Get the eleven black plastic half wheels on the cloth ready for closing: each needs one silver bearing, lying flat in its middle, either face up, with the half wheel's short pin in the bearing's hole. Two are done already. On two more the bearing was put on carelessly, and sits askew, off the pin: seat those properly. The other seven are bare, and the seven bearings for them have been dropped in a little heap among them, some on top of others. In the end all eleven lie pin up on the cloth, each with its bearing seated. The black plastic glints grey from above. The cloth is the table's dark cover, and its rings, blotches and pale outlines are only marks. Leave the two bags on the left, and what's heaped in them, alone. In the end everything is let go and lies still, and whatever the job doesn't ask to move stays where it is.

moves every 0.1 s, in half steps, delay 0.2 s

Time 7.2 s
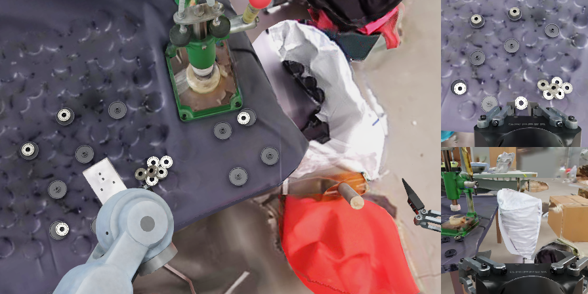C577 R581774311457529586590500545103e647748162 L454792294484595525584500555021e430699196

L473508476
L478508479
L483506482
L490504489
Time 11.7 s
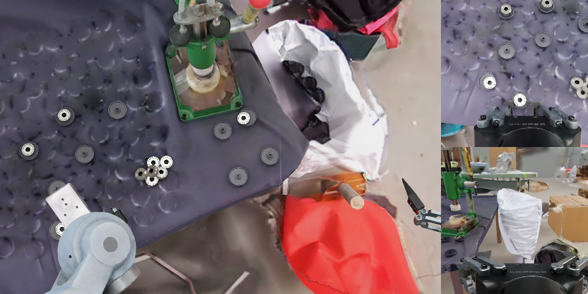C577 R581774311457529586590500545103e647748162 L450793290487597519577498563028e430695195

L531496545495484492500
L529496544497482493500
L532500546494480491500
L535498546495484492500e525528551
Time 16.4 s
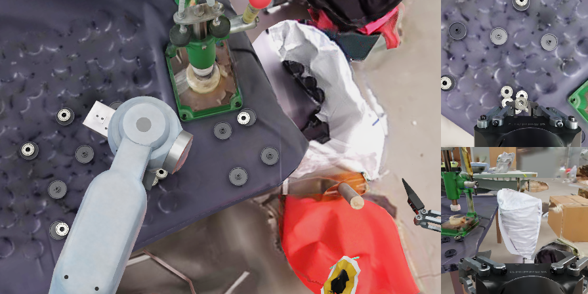C577 R581774311457529586590500545103e647748162 L473793315492599510551495586021e446712224

L543498522505508508500
L540498523506508509500
L546498531509508513500
L567500533509512513500e534482547
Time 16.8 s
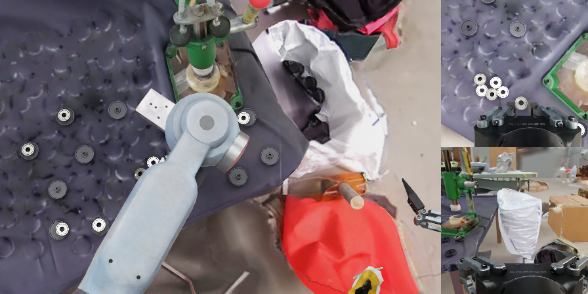C577 R581774311457529586590500545103e647748162 L483793321485598516557495582021e451712231

L546500522506508509500e522474537
L529498518505508510500
L526500519506510513500
L532502517507510511500
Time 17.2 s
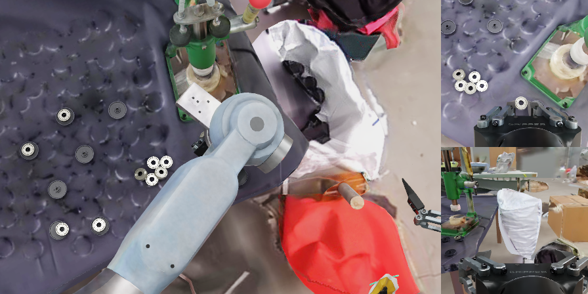C577 R581774311457529586590500545103e647748162 L492793326479595522563496578021e456710237

L523502512506508509500e515472526
L516500508504504505500e508464521
L506500509505506510500
L507506507506508513500
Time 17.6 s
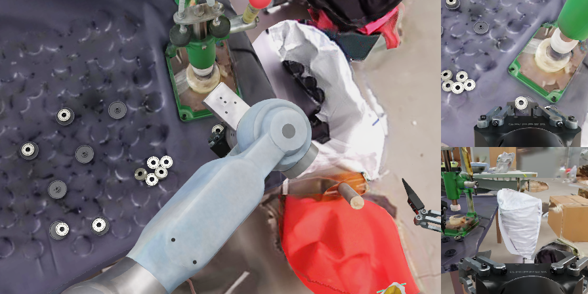C577 R581774311457529586590500545103e647748162 L497794329473592528567497574021e459708242

L512514503506510513500
L511512502505510510500e508476514
L507512500503508507500e506472513
L499506502505506508500
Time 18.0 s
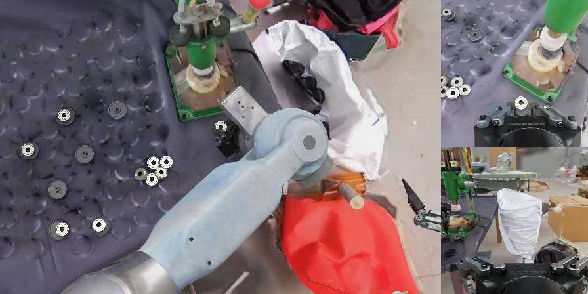C577 R581774311457529586590500545103e647748162 L499797329468589533572500569021e461705244

L499504502
L504504498
hold
hold
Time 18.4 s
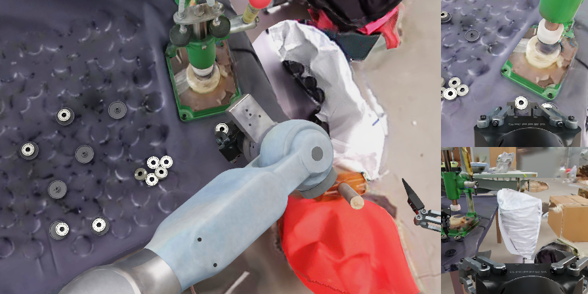C577 R581774311457529586590500545103e647748162 L499797330467587535573500568021e461703245

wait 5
L499502502
hold
L499504502
L499504502e505482508
L498504499e504476509
L496500500
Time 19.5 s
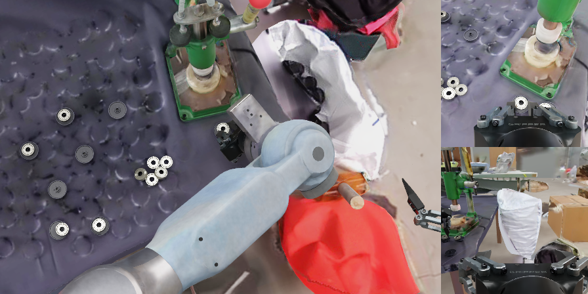C577 R581774311457529586590500545103e647748162 L500798330467588535573500568021e462703245

L497502501
hold
hold
L500502500e501486506
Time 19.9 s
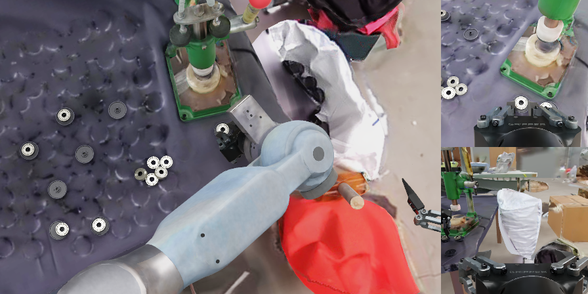C577 R581774311457529586590500545103e647748162 L499798330467588535573500568021e462700246

Le501486506
hold
hold
hold
hold
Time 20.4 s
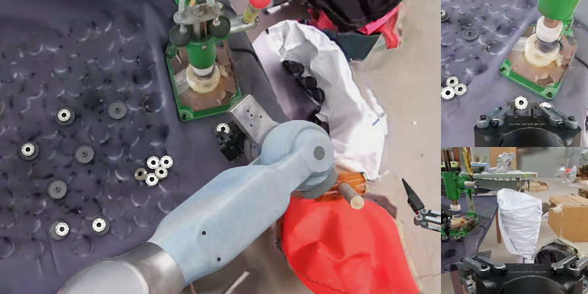C577 R581774311457529586590500545103e647748162 L499798330467587535573500568021e462699247

L498500499500500500514
L500500500500500500507
hold
hold
hold
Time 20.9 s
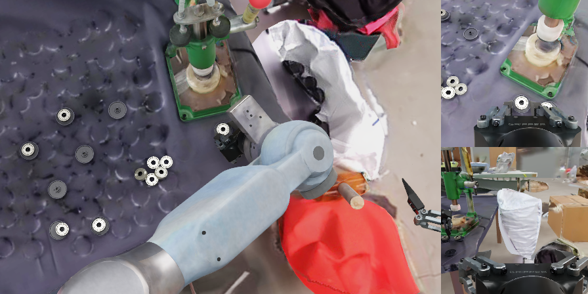C577 R581774311457529586590500545103e647748162 L499798330467587535573500568028e462699247

hold
L498490499
L498478499499500497500
L482472491495506490500
L465472485490514482500
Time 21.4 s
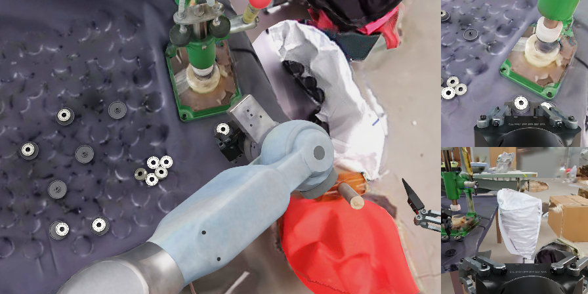C577 R581774311457529586590500545103e647748162 L499797329467588535573500568028e460698245

L442482475490514482500
L436490470491512485500
L449498473493508489500e453512442
L449496475494508487500e457520440
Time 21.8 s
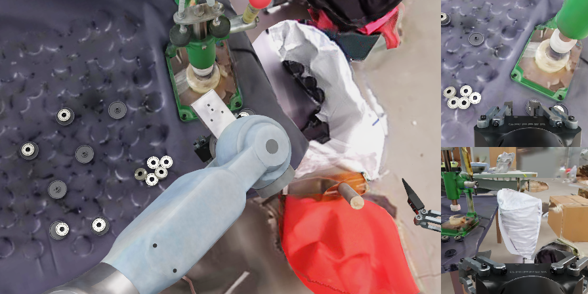C577 R581774311457529586590500545103e647748162 L490794325482594531580496560028e450695236

L447502467492512483500
L447500471493508489500
L446500473493508489500
L448498474492510486500e474510451
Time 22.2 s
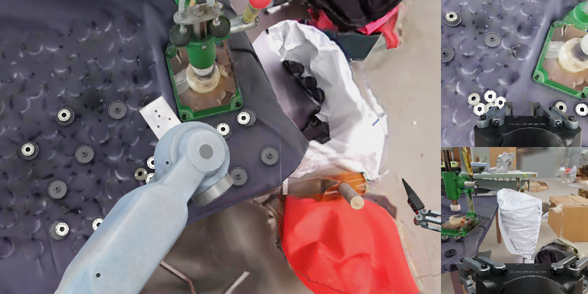C577 R581774311457529586590500545103e647748162 L479793319492596527583491555028e441696224

L437498477493506489500e477510455
L456502480493506489500
L464502482493508489500
L465500485495506490500
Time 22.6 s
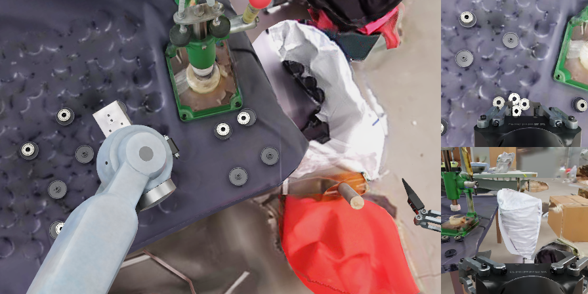C577 R581774311457529586590500545103e647748162 L470793314504598521586486549028e437696217

L469500490495504492500
L480500494
L486502496497504493500
L490504494495508490500
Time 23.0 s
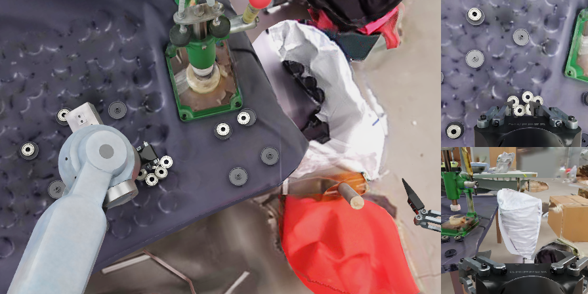C577 R581774311457529586590500545103e647748162 L466794312512598518587481545028e437688217

L468506491493508496500
L461504490493506500500
L460506489493504503500e573394576
L469510493494504501500e569430567
